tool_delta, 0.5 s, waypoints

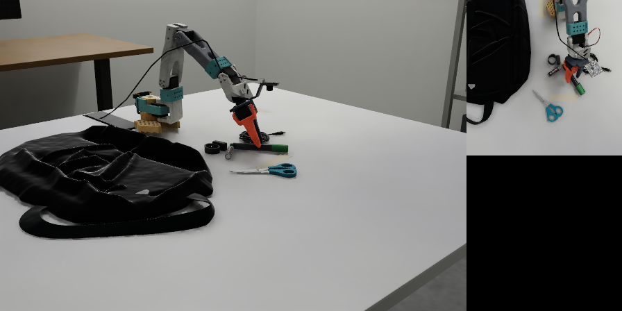R 56 370 1122, 44 86 -26, 19 19 96, 32. Camera 393, 0 34 94, 100 0 0

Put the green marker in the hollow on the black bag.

R504501510501498500468
